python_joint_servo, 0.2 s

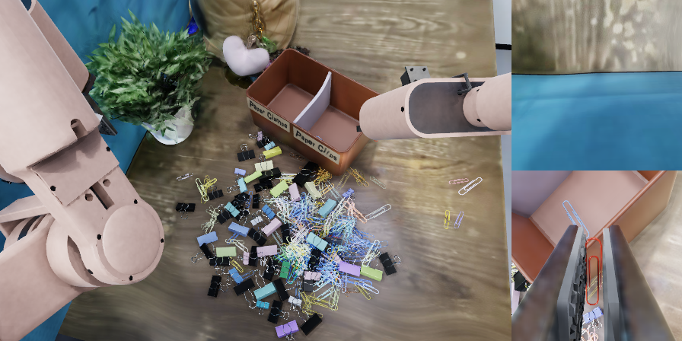R joints -19 99 28 -56 48 72 41, 568 53 145, 40 35 -85, 32 -92 -23, 6. L joints -143 -102 -116 98 -137 138 133, 423 412 211, 0 -1 -100, -100 1 0, 82. Camera 267 121 592, 40 18 -90, 21 -97 -11
right.servo_j([-0.330, 1.732, 0.494, -0.983, 0.837, 1.264, 0.720])
right.gripper.move(0.006)
left.servo_j([-2.499, -1.782, -2.022, 1.714, -2.384, 2.411, 2.316])
left.gripper.move(0.082)

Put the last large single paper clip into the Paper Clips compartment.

right.servo_j([-0.322, 1.742, 0.514, -0.938, 0.872, 1.175, 0.546])
right.gripper.move(0.004)
